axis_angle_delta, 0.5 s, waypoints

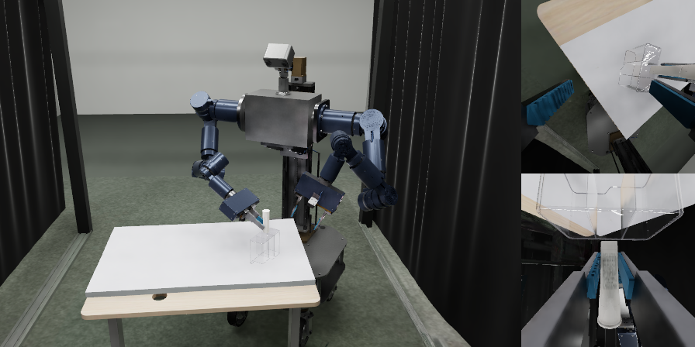R 492 104 142, 8 86 -51, -100 9 -1, 20. L 473 262 187, 17 -37 -92, 2 -93 37, 92. Base. Camera 1899 774 918, -85 -41 -34, -44 90 0

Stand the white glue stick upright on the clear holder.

right position: -0.1 0.1 -0.5; rotation: 0.70 0.05 0.71 0.2; gripper: 0.0
left position: 0.0 0.0 0.0; rotation: 0.63 -0.75 -0.21 0.1; gripper: 9.2
base: 0.0 0.0 0.0
